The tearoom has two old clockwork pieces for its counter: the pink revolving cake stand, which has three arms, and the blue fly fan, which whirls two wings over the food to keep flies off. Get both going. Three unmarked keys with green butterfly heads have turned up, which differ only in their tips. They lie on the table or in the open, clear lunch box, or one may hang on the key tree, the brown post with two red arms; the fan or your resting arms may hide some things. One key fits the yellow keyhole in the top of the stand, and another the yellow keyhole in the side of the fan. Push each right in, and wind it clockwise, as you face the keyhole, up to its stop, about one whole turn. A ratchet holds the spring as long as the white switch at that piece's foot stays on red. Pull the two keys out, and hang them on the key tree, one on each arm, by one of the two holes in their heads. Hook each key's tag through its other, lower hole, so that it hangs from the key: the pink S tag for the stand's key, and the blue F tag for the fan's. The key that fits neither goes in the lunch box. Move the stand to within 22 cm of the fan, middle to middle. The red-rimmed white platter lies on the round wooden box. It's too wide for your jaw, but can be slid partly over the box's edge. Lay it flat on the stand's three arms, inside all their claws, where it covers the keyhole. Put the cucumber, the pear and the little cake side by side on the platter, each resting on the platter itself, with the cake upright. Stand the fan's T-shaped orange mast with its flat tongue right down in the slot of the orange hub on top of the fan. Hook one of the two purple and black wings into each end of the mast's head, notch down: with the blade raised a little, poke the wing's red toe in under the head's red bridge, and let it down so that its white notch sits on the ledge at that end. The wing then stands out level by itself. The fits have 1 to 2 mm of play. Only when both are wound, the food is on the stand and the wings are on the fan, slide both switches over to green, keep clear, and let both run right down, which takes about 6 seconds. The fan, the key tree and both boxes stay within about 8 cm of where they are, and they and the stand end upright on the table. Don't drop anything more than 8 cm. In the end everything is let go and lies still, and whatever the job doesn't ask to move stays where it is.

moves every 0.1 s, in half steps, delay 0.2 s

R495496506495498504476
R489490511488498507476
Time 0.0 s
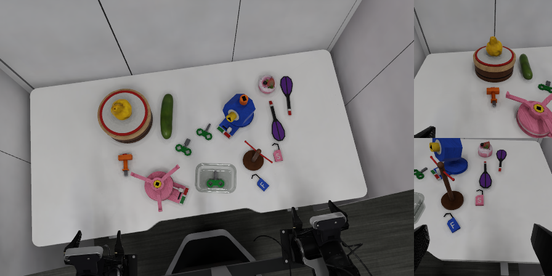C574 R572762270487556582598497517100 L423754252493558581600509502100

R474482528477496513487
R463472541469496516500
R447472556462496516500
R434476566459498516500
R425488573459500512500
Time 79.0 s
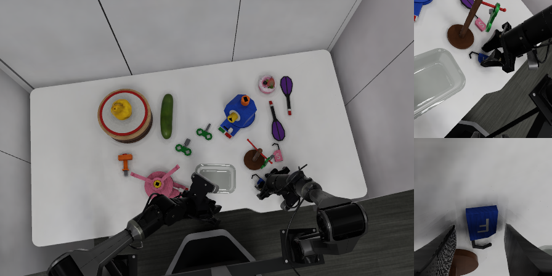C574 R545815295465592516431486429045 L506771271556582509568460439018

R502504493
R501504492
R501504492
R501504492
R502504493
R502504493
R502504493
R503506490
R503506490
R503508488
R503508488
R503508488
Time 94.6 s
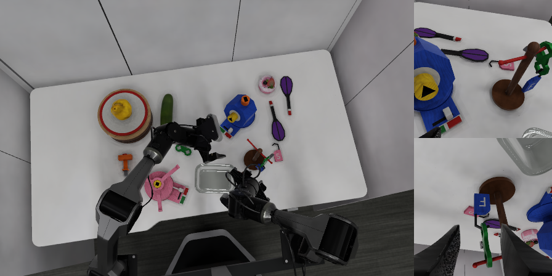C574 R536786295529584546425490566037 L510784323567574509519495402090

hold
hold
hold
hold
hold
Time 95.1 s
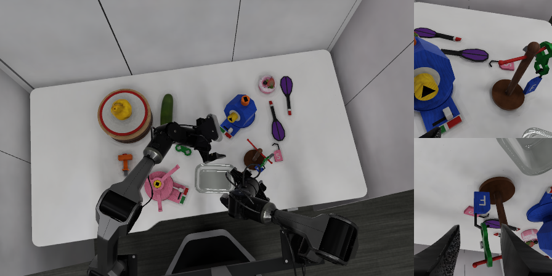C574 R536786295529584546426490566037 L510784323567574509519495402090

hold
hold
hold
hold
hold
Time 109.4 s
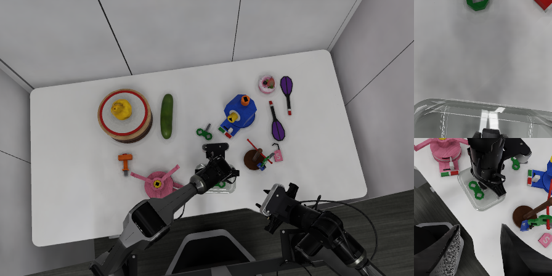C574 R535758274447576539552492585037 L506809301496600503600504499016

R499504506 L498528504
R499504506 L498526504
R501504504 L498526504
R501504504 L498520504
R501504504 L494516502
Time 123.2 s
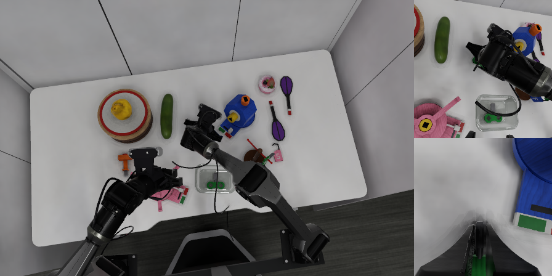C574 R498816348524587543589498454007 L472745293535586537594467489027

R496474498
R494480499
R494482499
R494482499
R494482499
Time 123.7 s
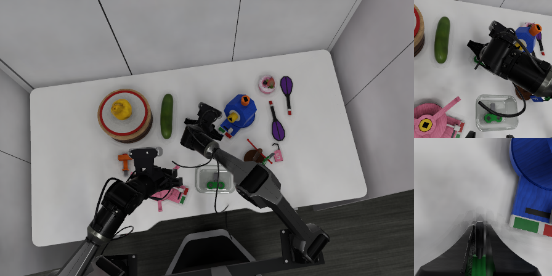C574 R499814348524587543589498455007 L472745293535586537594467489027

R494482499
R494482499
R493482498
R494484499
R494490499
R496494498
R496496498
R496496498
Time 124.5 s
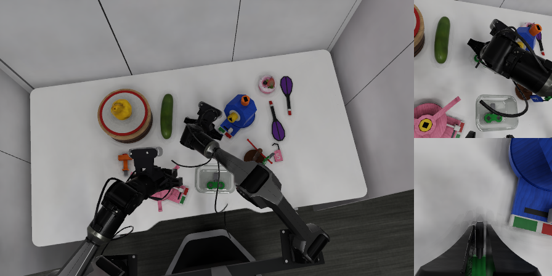C574 R498812348524587543589499454008 L472745293535586537594467489027

R496496498
R496496498
R496496498
R497496500
R497496500
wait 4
R486488495496500508493 L487512515510502513540
R474474489493500518493 L473524531518506524540
R446450476484500538493 L449540562540518552540
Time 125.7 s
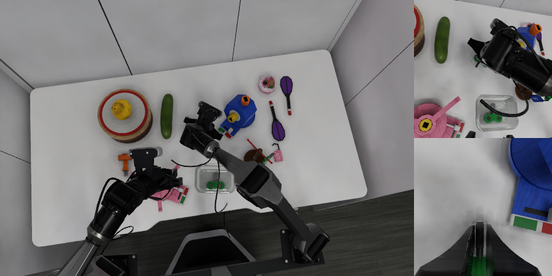C574 R498812347523587543588500453008 L472745294534586538594468489040

R426432466476500554493 L434554581558532576525
R406416456470498569493 L441548581567548590512
R395408452468498577493 L457536568565560594500
R391404450470496576493 L478522547552558581500
R391402450472496575493 L494518532541554570500
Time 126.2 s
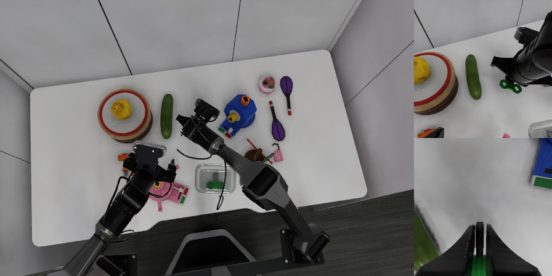C574 R483798339491596527584522451008 L461754307506576564592521466084

R405406455477494565493 L502514519528542549500
R417410461483494556493 L506514511518530537500
R435422472490492546493 L504510505509518521500
R450430478492494539493 L502508499503510510500
R465448487496494528493 L502506496501504504500
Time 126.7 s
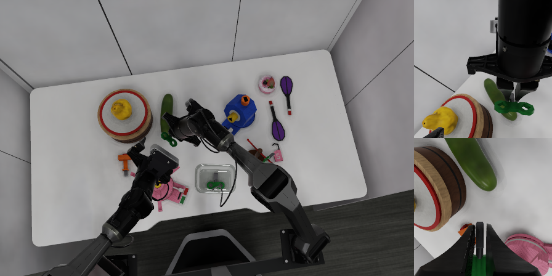C574 R463778328449585509571548448008 L460756312503563578566557451084

R477462493497496520493 L499506496
R486480501500500513493 L498506497
R493490508500502507493 L499506496
R497494510502502506493 L498506494
R499496511 L498506494
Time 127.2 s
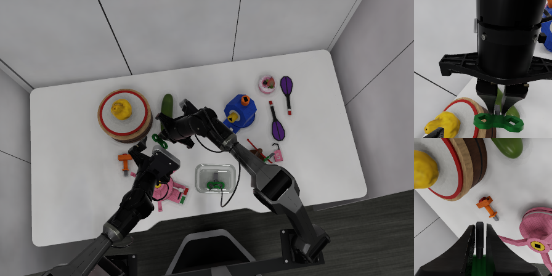C574 R459772325441580505568553449008 L460756313503562578565558451084

R499496511 L498506494
R499498508 L499506496
R499500508 L499506496
R499500508 L499504496
R499500508 L499504496
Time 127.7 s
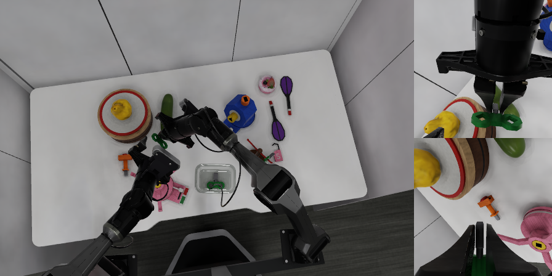C574 R459771325440580505568554450008 L460757312503563578565558451084

R499502508 L499504496
R499502508 L500502497
R499502508
R499502508
R499504508
R499502508
R500502507
R500504507
R499504506
R499504506
R499504506
R499504506
R499504506
R501504504
R501504504
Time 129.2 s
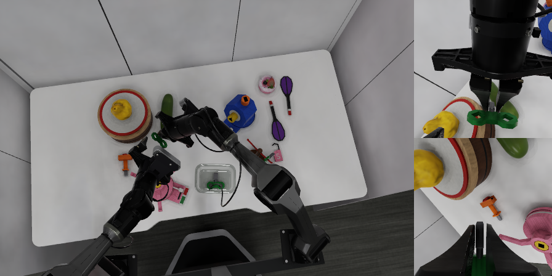C574 R459771326439579506567555450008 L460757312503563578565558451084

R500504503
R500504503
R500506503 L501512512
R500506503 L504522525502502496500
R500504503 L505532536504504495500
R500506503 L508538544504504495500
R500506503 L509532538502504496500
R500506503 L508526534
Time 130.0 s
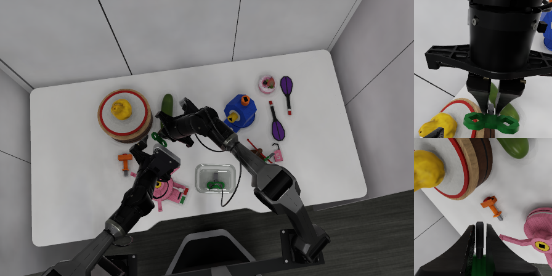C574 R459771326439579506566555450008 L461761316504562578566557451084

R500504503 L508520527
R500504503 L507516525
R501506502 L505506519
R501504502 L505498514
R501504502 L505494509
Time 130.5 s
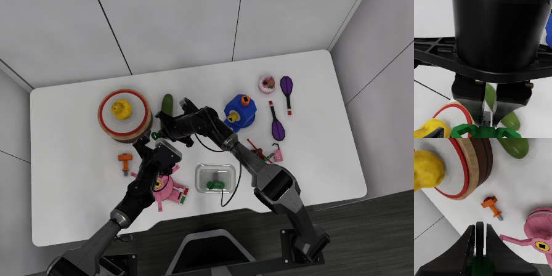C574 R459771326439579506566555449008 L461766320505562578565557450084

L505494509
L505496509
L505496509
L505496509502502496464
L503494508502502496464
L503496508502500499478
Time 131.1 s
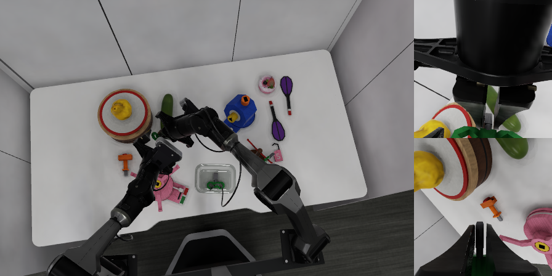C574 R459771326439579506566555449008 L461766321505562578565557450071

L505496506502500499487
L504496505500500497487
L502496506500500497487
L502496506
L502496506
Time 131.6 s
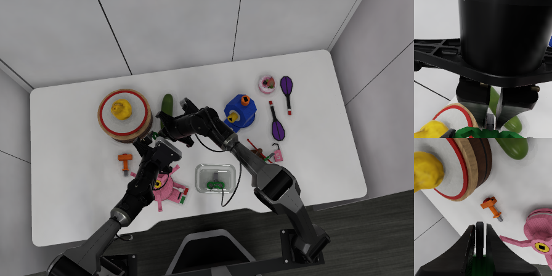C574 R459771327439579506566555449008 L461766321505562578565557450063

L504496505
L504496505
L504496505
L502496506
L504496505
L504496505
L504496505
L504496505
L504498502
L504498502
L504496502
L502498503
L504498502
R499500498499500498517 L504496502
R499500498499500498517 L504498502
R500500500500500500513 L502498503
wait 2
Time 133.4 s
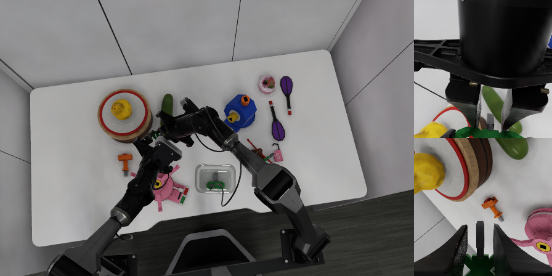C574 R459771327439579507565555448023 L462766322506562579565557450063

hold
hold
R509492498
R520478497
R529466495
R538458496
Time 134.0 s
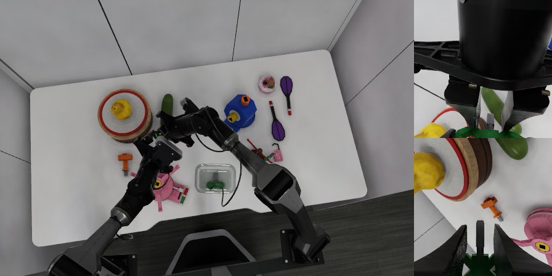C574 R459770326439579507566555449023 L462766322506562579565557450063

R533466497
R528476496
R516490498
R512498499
R507502500
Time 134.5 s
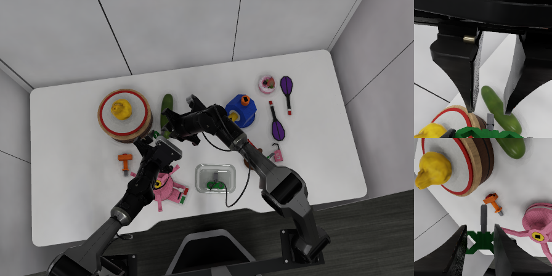C574 R464763326438578507565556449023 L462766322506562579566557450063

R507502500
R506500501
R506502501
R506500501
R506500501
R506500501
R506500501
R506500501
R506500501
R506500501
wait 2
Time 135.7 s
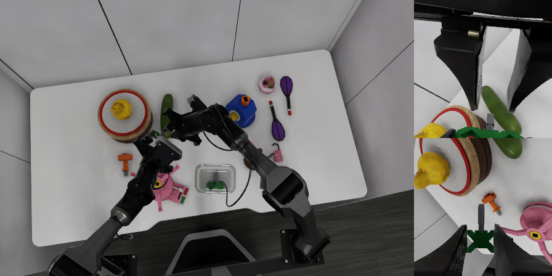C574 R465763326439579507566555449023 L462766322506562579566557450063

hold
hold
R511486511503504500540 L494504499494486489490
R521472524507508502540 L487508500489470479490
R547442545518514507540 L477516493477442454490
R566418563526516508533 L467522487470418438490
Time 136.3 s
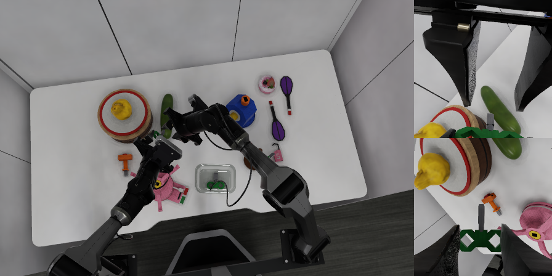C574 R466762327438578508565556449056 L462766322506563578571552452063

R590402567544510504521 L468528474463400422490
R607396567559502498508 L473530465458392416490
R611414533574476481500 L477538447454384420490
R606432504584454465500 L478542436449382423490
R583474454586426454500 L480554415441378437490
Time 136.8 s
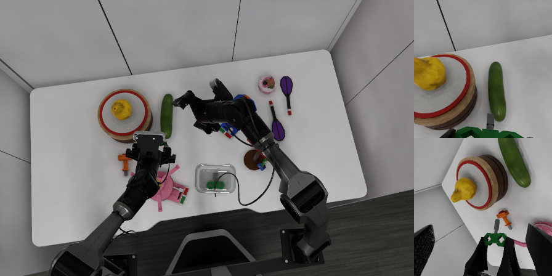C574 R484743337437572530562570465089 L456770318495580560600500507063

R562506420584406448500 L483558399435380444490
R538538388572396455500 L493560392433392458490
R519552367560392464500 L504556394433406466490
R499560357547398482500 L512548410442426477490
R486564354536406495500 L513540425451442482490
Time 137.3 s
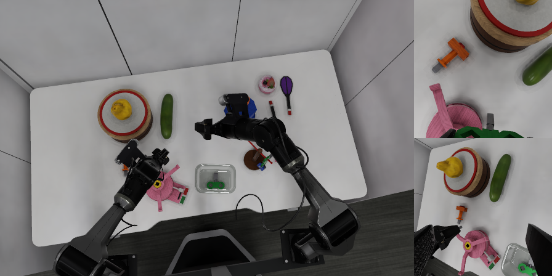C574 R499744319439574528577547544089 L454780301497598518559488580063

R466574364525422506500 L509536450467464490490
R452584375517436512500 L504534469481482495490
R442594411510456507500 L498524481490494500490
R438598442507472502500 L495518486494498502490
R442590474506486495500 L494510489
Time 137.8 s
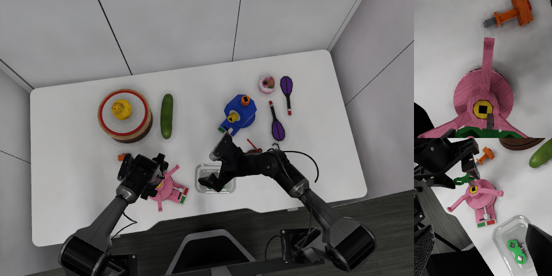C574 R494761290429571502539537584089 L456786292503600498535501594063

R449586489505492491500 L495508491
R462566496504496489500 L494508489
R472550499505496491500 L494508489
R483530501502498493500 L494508489
R490518503 L494508489
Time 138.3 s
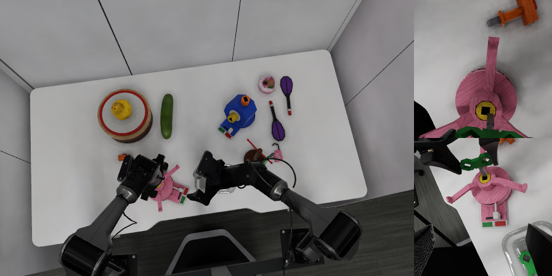C574 R486775286432574499534533588089 L456787292503600498534501594063

R494510505 L494508489
R494506505 L497506492
R494506505 L498504494
R494506505
R494506505
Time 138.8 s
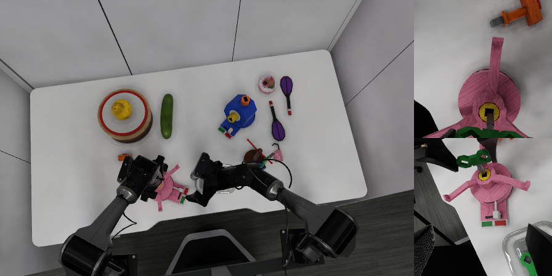C574 R485777285433575498534532588089 L455787291503600497534502594063

R494506505
R494506505
R495504504
R495502504
hold
hold
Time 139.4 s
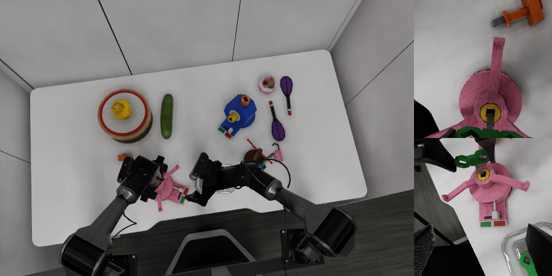C574 R485777286434575499534532588089 L455788291502600496534503594063

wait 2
L500504500497502500490
L500508500
L500510500
L501510502
L501512502
L503512500
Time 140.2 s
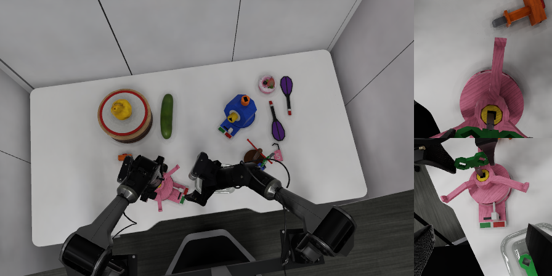C574 R484778286434575499534531589089 L455789291502600495534504594063

L503514500
L503512500
L502516499
L502518499
L502518499
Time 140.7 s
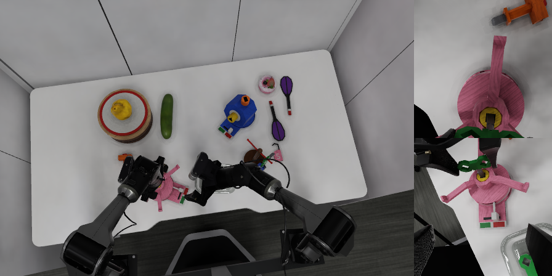C574 R484778286434575499534531589089 L455791291502600495534504594063

L500518500
L500512500
L500508500
hold
hold
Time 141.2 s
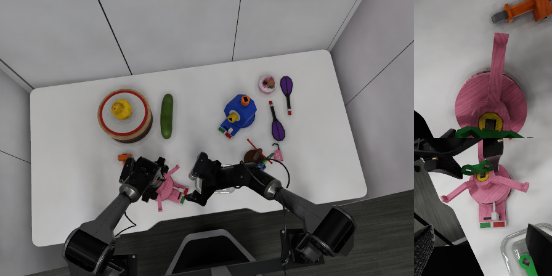C574 R484778286434575499534531589089 L455794291502600495534504594063

hold
hold
R519494508506500498500 L502502499500518500490
R535490516512500493500 L500502497500536500490
R570482532525500486500 L500502497498564501490
R600476544533500480500 L499502496500584503490
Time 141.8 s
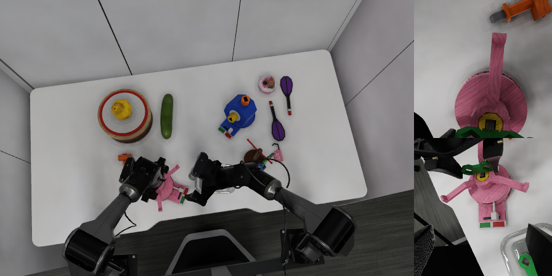C574 R485777287435576501534529590089 L455794291502600495541504591063

R629474553536504472500 L498500497500600503490
R644474553540506467500 L498502497500606503490
R650476551539510462500 L496502495500608503490
R653476549538512461500 L496502495500608503490
R642478540533514464500 L498502497500608503490
